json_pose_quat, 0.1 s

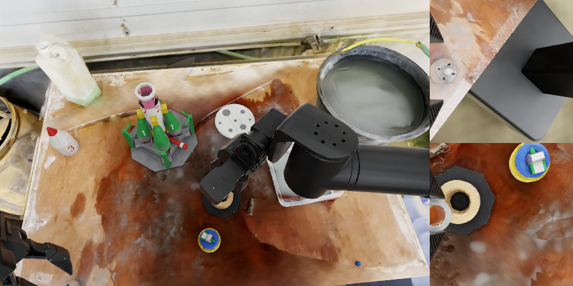R 374 -46 99, 2 19 -98, 75 65 14, 35. L 178 347 67, -38 -31 -87, -64 77 0, 62. Camera 155 -5 761, 44 -3 -90, -7 -100 0
{"right": {"position": [0.374, -0.046, 0.099], "rotation": [0.032, -0.408, -0.908, -0.093], "gripper": 0.035}, "left": {"position": [0.178, 0.347, 0.067], "rotation": [0.240, 0.327, -0.910, 0.087], "gripper": 0.062}}

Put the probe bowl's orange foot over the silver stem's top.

{"right": {"position": [0.354, -0.049, 0.108], "rotation": [0.099, -0.425, -0.891, -0.122], "gripper": 0.000}, "left": {"rotation": [0.240, 0.327, -0.910, 0.086]}}
